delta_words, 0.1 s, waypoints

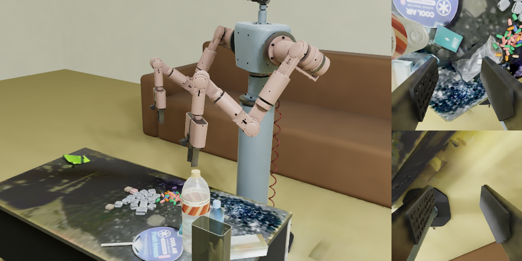R -200 709 2108, 3 100 -5, -24 6 97, 50. L -13 649 1419, -9 100 0, -30 -2 95, 44. Camera 943, 0 34 94, 100 0 0

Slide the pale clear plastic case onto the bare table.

R right 5 down 9 near 17 tipnear 1 cw 3 L left 14 down 8 away 22 cw 2 tipleft 3 close 1
